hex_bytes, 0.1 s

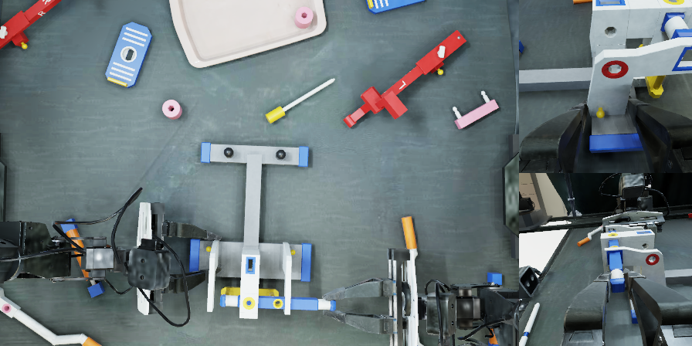R 108 773 -151, -100 -3 1, 0 7 100, 11. L -55 843 -89, 91 42 -3, -3 0 -100, 38. Camera 871, 2 100 3, 100 -2 0

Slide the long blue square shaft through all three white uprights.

800804835800800800FFF800800800800800800926
